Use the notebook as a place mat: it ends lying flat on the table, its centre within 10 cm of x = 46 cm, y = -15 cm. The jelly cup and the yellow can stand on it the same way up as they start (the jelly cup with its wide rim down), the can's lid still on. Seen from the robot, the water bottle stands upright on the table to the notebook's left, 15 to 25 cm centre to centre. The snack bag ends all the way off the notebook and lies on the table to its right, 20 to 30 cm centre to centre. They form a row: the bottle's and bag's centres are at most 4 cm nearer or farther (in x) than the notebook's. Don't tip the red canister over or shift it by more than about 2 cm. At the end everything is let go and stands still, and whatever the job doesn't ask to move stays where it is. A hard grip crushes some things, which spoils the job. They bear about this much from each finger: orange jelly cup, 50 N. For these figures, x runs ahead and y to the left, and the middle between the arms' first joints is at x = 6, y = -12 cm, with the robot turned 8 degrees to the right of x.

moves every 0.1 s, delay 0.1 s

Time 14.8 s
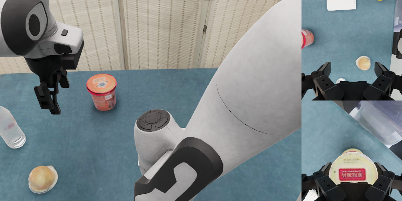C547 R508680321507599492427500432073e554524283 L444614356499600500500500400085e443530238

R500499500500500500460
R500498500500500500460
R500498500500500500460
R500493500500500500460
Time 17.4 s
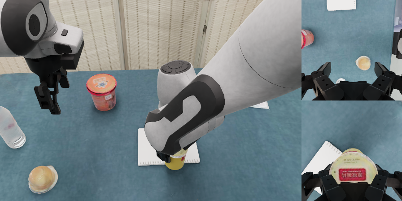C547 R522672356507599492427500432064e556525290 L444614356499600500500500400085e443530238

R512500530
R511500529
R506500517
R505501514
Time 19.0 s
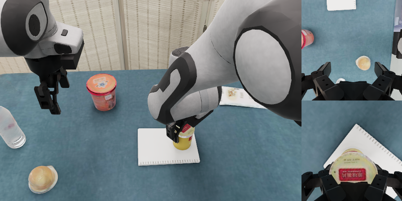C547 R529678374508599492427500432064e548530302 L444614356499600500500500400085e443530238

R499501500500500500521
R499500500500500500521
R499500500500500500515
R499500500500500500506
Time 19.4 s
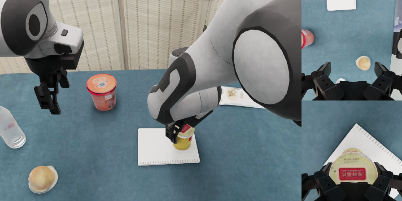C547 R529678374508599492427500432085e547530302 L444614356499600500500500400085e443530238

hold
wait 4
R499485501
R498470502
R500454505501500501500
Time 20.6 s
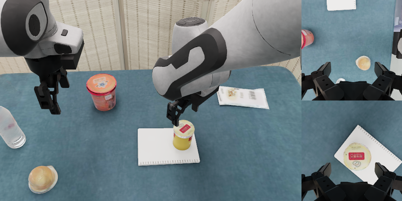C547 R530658379506600493427500432085e558525293 L444614356499600500500500400085e443530238

R525508519
R523509519501499501500
R523508520
R524508519501500502460
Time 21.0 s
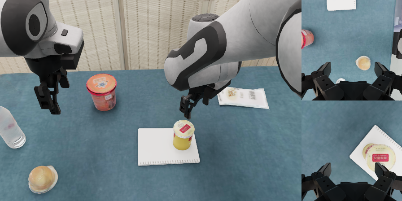C547 R542661389506600495427501431085e556528299 L444614356499600500500500400085e443530238

R524509520500500502460
R524509520500500501460
R524509520500500501466
R523508519501500501475
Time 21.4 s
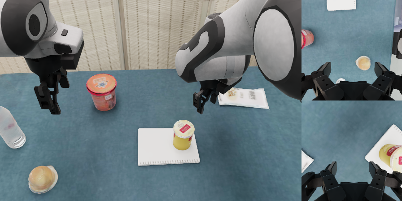C547 R552665398505600495427500432055e554531306 L444614356499600500500500400085e443530238

R524509519501499501484
R523509520501499501493
R523509521
R523508521
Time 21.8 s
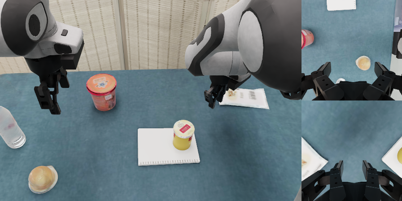C547 R562668406504600496427501432038e553535314 L444614356499600500500500400085e443530238

R523508519
R523508519500500502500
R524509520
R524509520501500501500
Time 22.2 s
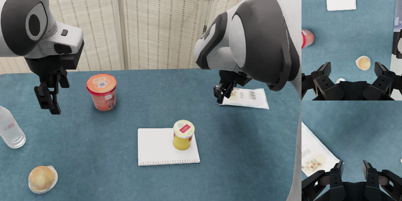C547 R571672414503600496427500432038e554540321 L444614356499600500500500400085e443530238

R523508520
R522508520501499502500
R524508520
R525509520
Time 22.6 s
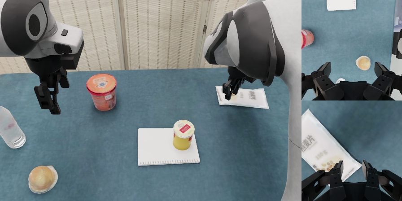C547 R583676423502600498427500431038e557547329 L444614356499600500500500400085e443530238

R523508520
R522508521501500501500
R521507518
R514505511
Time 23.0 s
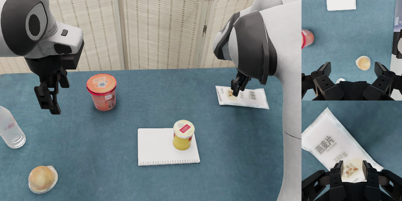C547 R591679431502600499427500432038e560553335 L444614356499600500500500400085e443530238

R509506509
R507506509
R510508509
R509506507501500502500
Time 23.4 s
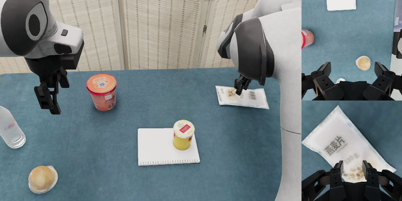C547 R596682435502600499427500432038e563557339 L444614356499600500500500400085e443530238

R505503505
R502503502
R500506501
R500508501
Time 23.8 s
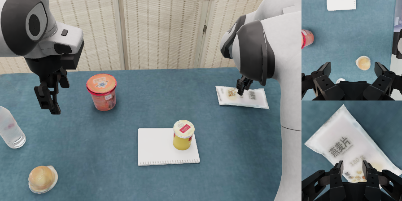C547 R597685436500600499427500432038e565560340 L444614356499600500500500400085e443530238

R502507502
R502506502
R500503501
hold
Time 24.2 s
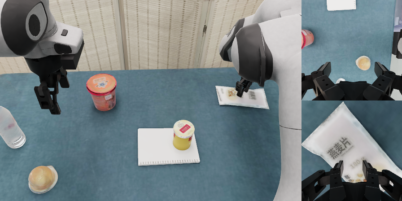C547 R598687436501600499427500432038e565562341 L444614356499600500500500400085e443530238

hold
hold
R500501501
R500503500
R499504497
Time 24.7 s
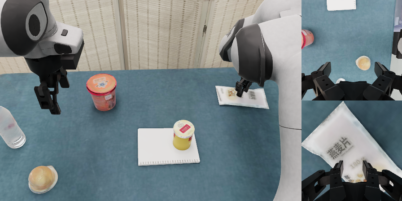C547 R598687437500600499427500432038e565562341 L444614356499600500500500400085e443530238

R498504494
R495504485
R492504476
R489504468
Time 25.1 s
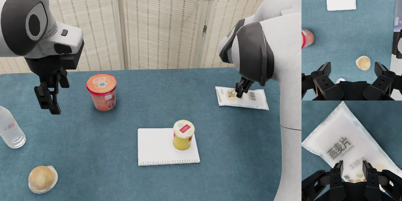C547 R596687433500600500427500432038e564558339 L444614356499600500500500400085e443530238

R488504465
R487504463
R488504464
R488504464
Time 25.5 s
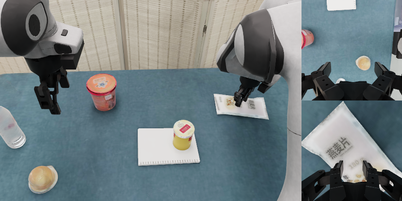C547 R592687419500600500427500432039e562551333 L444614356499600500500500400085e443530238

R488504464
R488504463
R488504464
R488504464
